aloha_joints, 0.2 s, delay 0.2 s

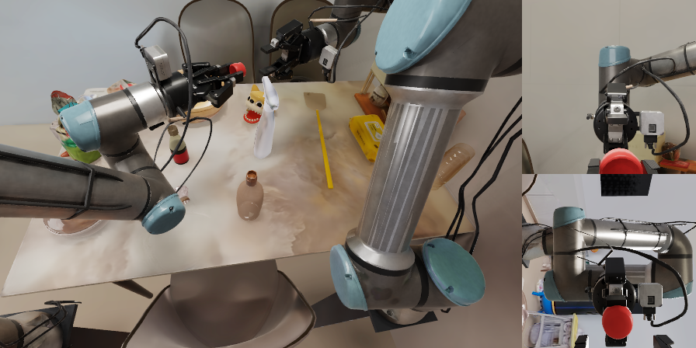R joints 82 -60 72 -13 -37 -90, 479 -136 358, -49 87 0, 0 0 100, 50. L joints 30 -71 126 -235 -90 -180, 433 -56 358, 50 -86 0, -86 -50 0, 33. Camera -50 -18 661, 56 -15 -81, -16 -98 8
[0.527, -1.240, 2.202, -4.099, -1.569, -3.142, 0.37, 1.439, -1.039, 1.260, -0.219, -0.650, -1.571, 0.57]

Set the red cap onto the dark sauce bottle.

[0.528, -1.241, 2.200, -4.101, -1.572, -3.136, 0.00, 1.446, -1.045, 1.268, -0.220, -0.643, -1.570, 0.57]
